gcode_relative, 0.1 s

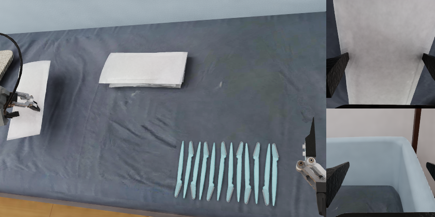R 373 -273 373, 100 3 3, 3 -100 -3, 97. L 497 533 94, 10 3 -99, -25 97 1, 90. Camera 149 -199 858, 41 34 -84, 16 -94 -30

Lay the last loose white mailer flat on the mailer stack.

T2 G91 G1 X1.4 Y-1.4 Z2.2 A0.2 B0.0 C-0.2 S77.9
